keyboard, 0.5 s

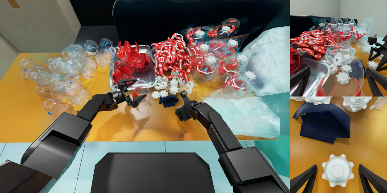R 197 664 288, -22 88 41, 89 1 46, 74. L -36 550 362, 88 0 48, 48 1 -88, 99. Base. Camera 683, -1 87 49, 100 1 0

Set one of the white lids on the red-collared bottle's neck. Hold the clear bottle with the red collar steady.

R> a1 w1 x38 L> d6 r3 w2 x31
